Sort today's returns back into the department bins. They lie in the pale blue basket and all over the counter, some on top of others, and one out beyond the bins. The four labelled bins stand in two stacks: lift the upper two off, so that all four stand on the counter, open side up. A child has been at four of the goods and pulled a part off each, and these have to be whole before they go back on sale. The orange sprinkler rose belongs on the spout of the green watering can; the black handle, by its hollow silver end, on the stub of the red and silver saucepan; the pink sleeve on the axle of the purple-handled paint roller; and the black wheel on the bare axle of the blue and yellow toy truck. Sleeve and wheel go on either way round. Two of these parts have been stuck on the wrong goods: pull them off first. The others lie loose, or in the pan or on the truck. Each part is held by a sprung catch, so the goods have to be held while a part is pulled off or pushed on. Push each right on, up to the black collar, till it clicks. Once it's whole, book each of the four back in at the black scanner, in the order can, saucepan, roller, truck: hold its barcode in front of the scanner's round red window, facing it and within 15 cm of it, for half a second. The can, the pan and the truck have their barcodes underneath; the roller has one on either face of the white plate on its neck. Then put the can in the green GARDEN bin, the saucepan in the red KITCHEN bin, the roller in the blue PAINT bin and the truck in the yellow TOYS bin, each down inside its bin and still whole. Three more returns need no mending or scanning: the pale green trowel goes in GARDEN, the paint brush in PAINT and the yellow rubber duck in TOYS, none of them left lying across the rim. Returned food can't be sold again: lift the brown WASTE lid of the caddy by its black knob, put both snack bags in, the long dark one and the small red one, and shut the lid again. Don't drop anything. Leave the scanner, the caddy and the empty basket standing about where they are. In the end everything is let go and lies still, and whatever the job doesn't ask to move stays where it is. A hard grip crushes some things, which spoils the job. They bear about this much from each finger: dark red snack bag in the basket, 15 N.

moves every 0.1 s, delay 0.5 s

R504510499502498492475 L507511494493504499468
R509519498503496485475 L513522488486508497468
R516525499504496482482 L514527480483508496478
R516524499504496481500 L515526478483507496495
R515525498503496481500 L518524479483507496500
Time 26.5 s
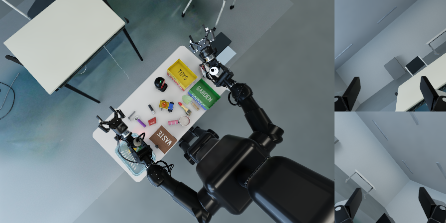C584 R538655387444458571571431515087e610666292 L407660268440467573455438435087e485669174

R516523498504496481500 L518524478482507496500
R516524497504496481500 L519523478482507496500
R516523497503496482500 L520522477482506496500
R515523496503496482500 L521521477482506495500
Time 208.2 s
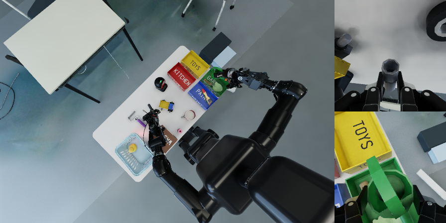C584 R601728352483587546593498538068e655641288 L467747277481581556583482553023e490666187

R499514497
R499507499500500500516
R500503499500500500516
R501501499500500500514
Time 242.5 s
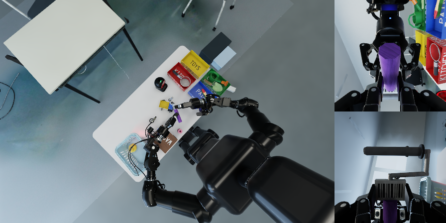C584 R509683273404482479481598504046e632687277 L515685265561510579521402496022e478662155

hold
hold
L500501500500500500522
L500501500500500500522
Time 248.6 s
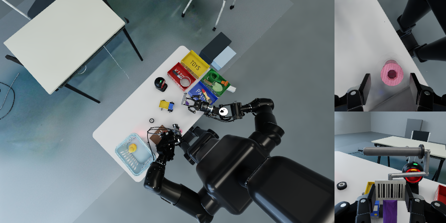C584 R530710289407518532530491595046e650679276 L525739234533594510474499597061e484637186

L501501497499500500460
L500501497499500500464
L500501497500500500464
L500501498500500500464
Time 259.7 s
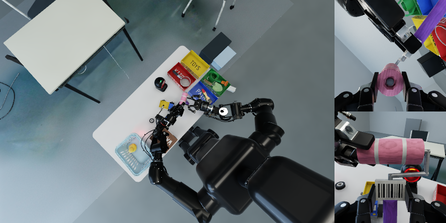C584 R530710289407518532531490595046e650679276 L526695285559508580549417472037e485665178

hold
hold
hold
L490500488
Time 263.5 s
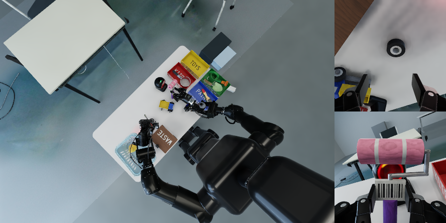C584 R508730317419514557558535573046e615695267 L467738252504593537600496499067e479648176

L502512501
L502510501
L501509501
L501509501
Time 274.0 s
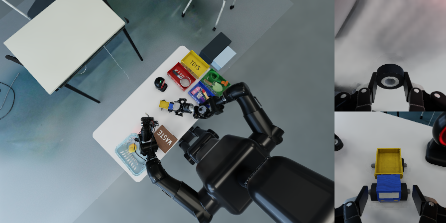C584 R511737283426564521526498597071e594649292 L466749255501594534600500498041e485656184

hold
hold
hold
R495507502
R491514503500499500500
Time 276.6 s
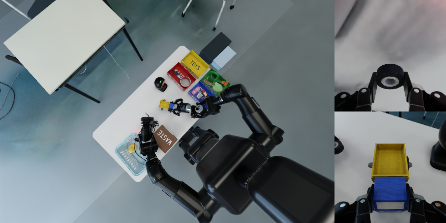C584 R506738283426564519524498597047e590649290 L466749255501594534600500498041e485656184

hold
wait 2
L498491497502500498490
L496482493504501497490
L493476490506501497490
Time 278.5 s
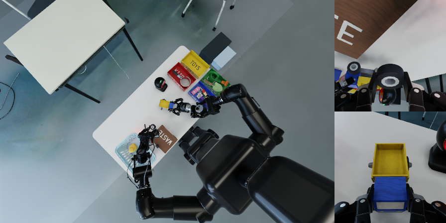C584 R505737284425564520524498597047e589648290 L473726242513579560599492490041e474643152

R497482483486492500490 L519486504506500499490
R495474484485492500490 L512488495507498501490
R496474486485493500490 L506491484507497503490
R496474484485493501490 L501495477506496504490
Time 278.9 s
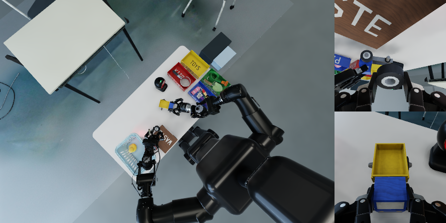C584 R505737283425564520524498597047e590647290 L481721240514570570599491489041e475642143

R497474485485493500490 L501495477506496503490
R498474484484492500490 L503491481508495504490
R497472483484492501490 L503486484510494505490
R497474484485493500490 L506484490510495504490
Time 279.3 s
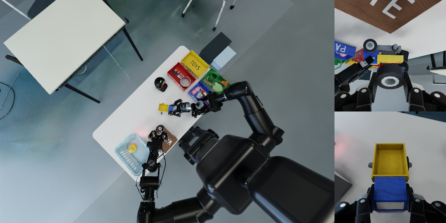C584 R505731275425567499513517598047e593643292 L487715240513562578599494489041e476641138

R497473483485493500490 L506484495510495504490
R497476486487494501490 L507487501508496503490
R498482490490496501490 L507493503505497501490
R499487492492497500490 L506494505504499501490
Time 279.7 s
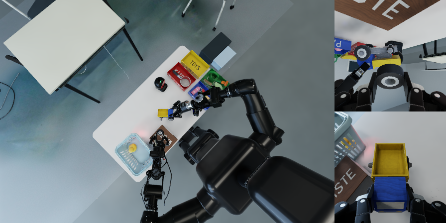C584 R504721266427564474501539592047e597639294 L488710233503553585600502495041e479640129

R499490493494497500490 L505495505504500501490
R499492494495498500490 L504496504503499500490
R499496496497499500490e503507502 L503500505
R499498498e504508502 L503501506502500500490
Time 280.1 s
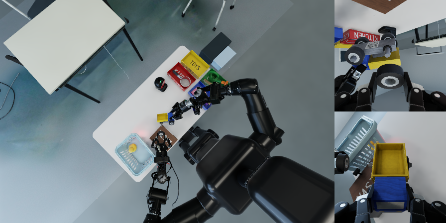C584 R504711259431557455493557582047e598638294 L489704232494541591600508502041e480640125

L502503507
R501501502 L502504507
L501503507501500500490
L500502504
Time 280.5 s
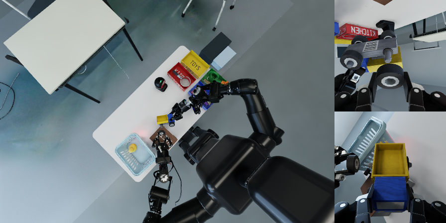C584 R503707257433553448489562577047e597638294 L490702234492537593599509504041e480641126

L501501501
hold
hold
L500502501
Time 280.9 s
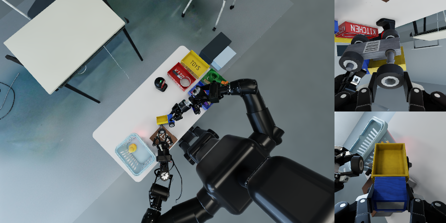C584 R503707256433553447489563577047e598640294 L491703236492535593599510505041e479644129

L500503502
L500504504
L500505505
L500505505
L500504505
L500504505
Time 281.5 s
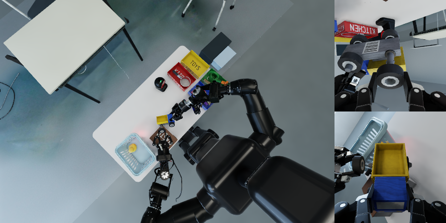C584 R503707256433553448490563577047e598640294 L491703237492535593599510505041e479645130

L499504504
L499504504
L500504504
L501504504
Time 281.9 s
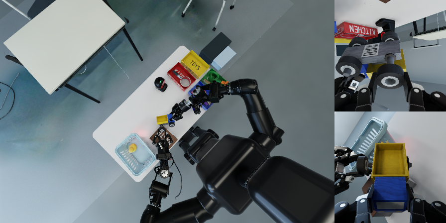C584 R503707256433553448490563577047e598640294 L491705239492535593599510505041e478646131

L500504504
L500504505500498498490
L500504505500496496490
L501504504500496495490
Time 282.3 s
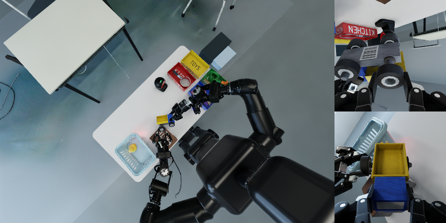C584 R503707257433553448490563577047e598640294 L490706240492535593599510505041e478647133

L502503503501496495490
L502503503501496495490
L502504503501496495490
L502503504501496494490e502512500
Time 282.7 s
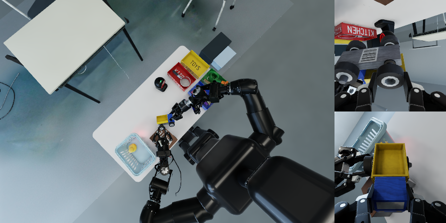C584 R503707257433553448490563577047e598640294 L490707242491535593599508507041e478649134

L502504504500496494490e503512500
L502505503501496494490
L503505502501496495490
L502504502501496495490
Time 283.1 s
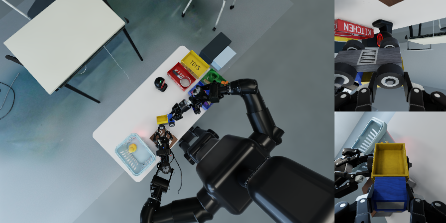C584 R503707257433553448490563577047e598640294 L490709243487535593599501513041e478652136

L502504503500496494490
L502505503500496494490
R500498498 L502505503501496494490
R500498497 L500500500500500500490
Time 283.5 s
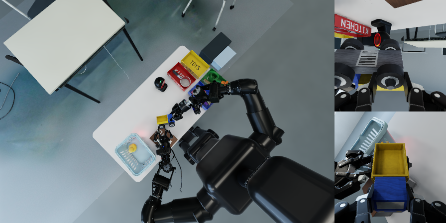C584 R503707256433553448490563577047e598640294 L490710244484535592598494519041e478656136

R500497497 L500500500500500500490
R499497497
R499498497
R500498497
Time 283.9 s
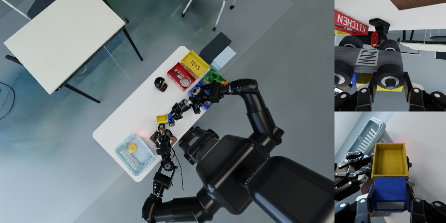C584 R503708257433554449491563577047e598640294 L490711245481535592596486526041e478658137

R500498497
R500498497 L500501500500500500522
R500498497 L500501500500500500522
R500498497 L500501500500500500519
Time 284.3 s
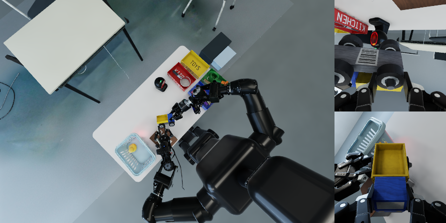C584 R503708257433553449490563577047e598640294 L490710245480534592595485526041e479658138

R499501503 L501500501500500500505
R499501503
R499501503
R500501502
hold
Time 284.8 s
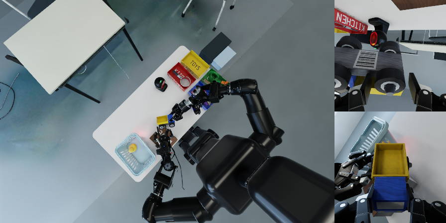C584 R504707256433552447489564576047e598640294 L489711245480534592595485526060e479658138

hold
L500496485499499499500
L500491471499498498500
L497492469498497498500
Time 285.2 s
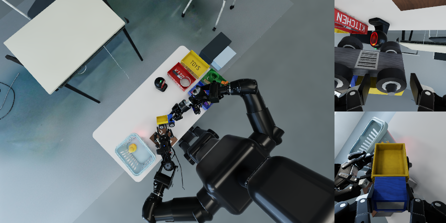C584 R503707256433552447489563577047e598640294 L490711245480535592595485526062e479658137

R502503507506497502490 L485496473496492497500
R503506513512494504490 L475499474494488494500
R502505512511496503490 L479499481496491496500
R502503511511496504490e505501502 L477498483496490496500
R504504512513493505490e506501502 L472500481495487494500
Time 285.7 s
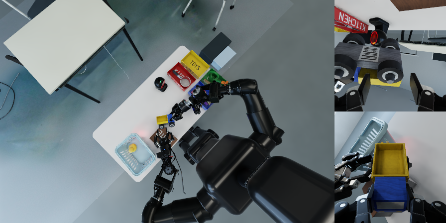C584 R503707256433553447490563577047e598640294 L490708239480535591595484527062e479655133

R503503510509496504490 L477498486496491496500
R503504510509495503490 L477499486496490496500
R504506512513493504490 L472500483495487495500e503493492
R502503510510495504490 L479499488496491497500
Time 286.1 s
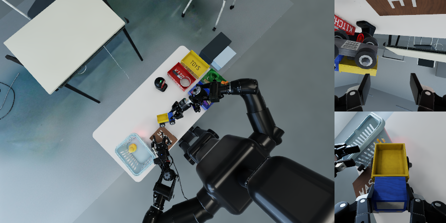C584 R504709260434557451482551584047e598639294 L482708230470543585589480541062e480649127

R503502509510495504490 L479503486496490496500
R504505512513493504490 L472505481494486494500
R503504510509495503490 L477501487496490497500
R502502511510495504490 L477500489497491497500
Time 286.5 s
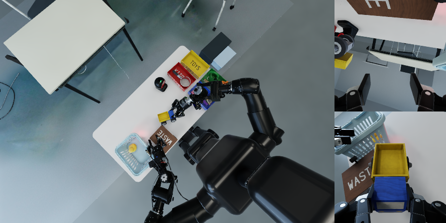C584 R506711264435560454471536589047e600638295 L472708224461551576579476556062e481645124

R503504514514492505490 L472505483495487494500
R502503511509495503490 L477501487497490497500
R502503510509495503490 L478502488497490497500
R503505513514492505490 L473507483494486494500
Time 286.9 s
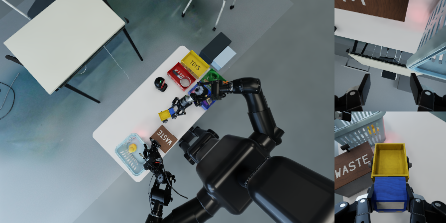C584 R507713268435564459462520590047e600637295 L463710218454559566567475570062e482643122

R502503511510495503490 L479504490496491496500e495489510
R502502511509495503490 L477499495498491498500
R503504514513492505490e503501501 L475508487495487495500
R502504512509495503490 L480504492496491498500
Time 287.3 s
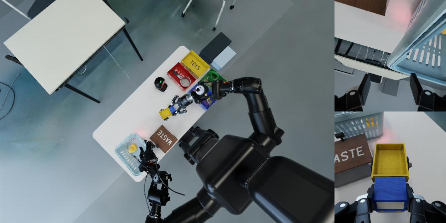C584 R508715272435566462453504588047e600636295 L454712213449566555555476580062e482641123

R502504511509495503490 L479502497497492499500
R503505513513492505490 L478514489495487495500
R503504511509495503490 L482508493496491497500
R502502511509495503490 L483509497496492498500
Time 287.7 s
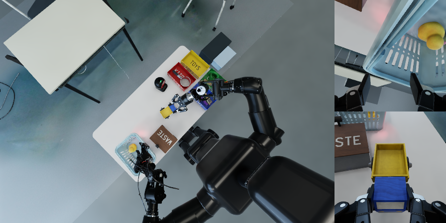C584 R509716276434568467444487582047e600635295 L446717206447575540538478590062e480638127

R502503514513492504490 L482520490494489496500
R501503513509495503490 L485515494495492498500
R501502512508495503490 L487518495495492498500e496501527
R502504513511493504490 L485525491493489497500e496506533
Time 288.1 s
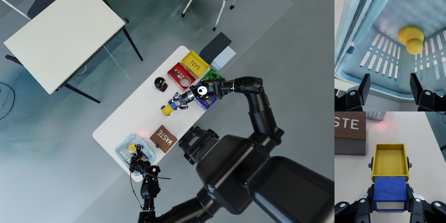C584 R510719281434569471438472573047e600635295 L438721202446580527523483596062e477634134

R502505512510494503490 L485521494494491498500
R501504512510494503490 L488524496495494498500
R502504513512492504490 L489532492495493498500
R502504511510494503490 L492529494496495498500e501514527
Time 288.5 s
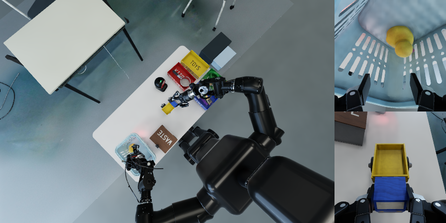C584 R511720286433569474434459563047e600634295 L432728198448584513509490599062e475635143

R501504513511493504490 L498516498e501502521
R502505516514490505490 L498501503
R503506518515490504490 L498497504
R503507517514490504490
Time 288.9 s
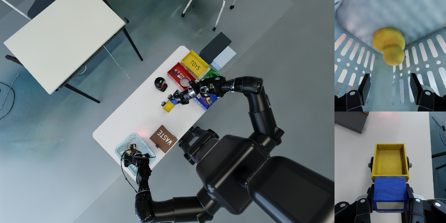C584 R512721291432570478430447548047e600634295 L425738195450586500496498600062e474638153

R502506517514489505490 Le502492511
R503507518515489504490 Le502490513
R503507519515489504490 L498496504
R503506518515489504490
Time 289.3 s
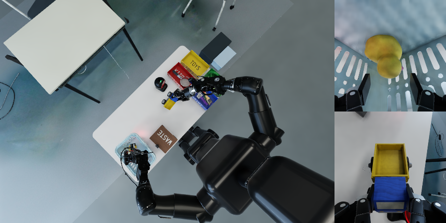C584 R513723297430569482429436528047e600635295 L424744193451587496493501600062e475641160

R503507518515489504490 L500501497
R503506518514489504490 L500501497e502493512
R502505511508494502490 Le503492514
R502505509507495502490 L498497504
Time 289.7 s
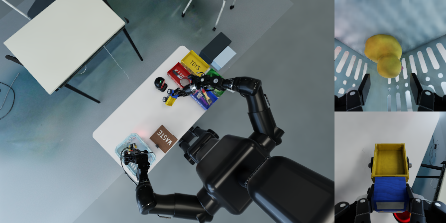C584 R513725304428568485431428501047e599636295 L424743194451587496493500600062e475639162

R501504509509493503490
R502504512509493502490 L500500498
R501503507505496501490
R501503505504497501490 Le503494512
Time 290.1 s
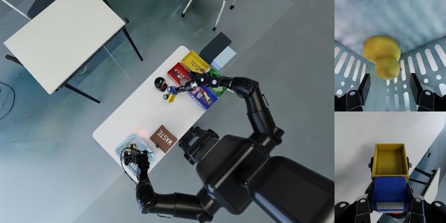C584 R514726311427567487437426477047e598639294 L424744193451587496493501600062e475638164

R501503505505496501490 Le503494513
R502503508506496502490 L499498503
R501502508506495502490 L500500500
R502503507506495501490 L500501497
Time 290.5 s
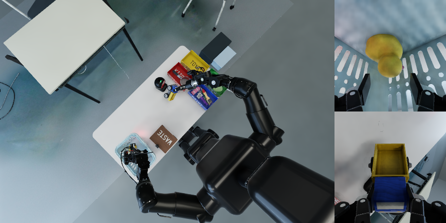C584 R515727315426566488442428463047e598641294 L424743194451587496493500600062e476637165

R501502504504498501490e504506501 L499500498
R500502501e505504502 L500500500
Le502497507
Le502498506
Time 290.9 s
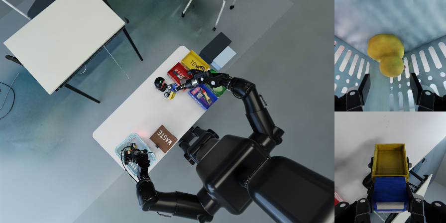C584 R515728318425565488445430455047e597643294 L424743194451587497494500600062e476636168

hold
hold
L500501498
L500501498
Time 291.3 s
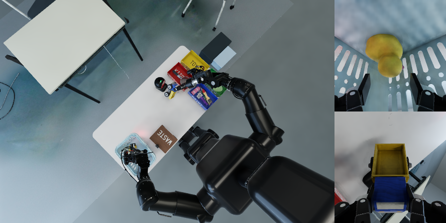C584 R515729319425565489448431450047e598645294 L424743193451587496493500600062e476635168

hold
hold
hold
R504497506495506503490 L498505500
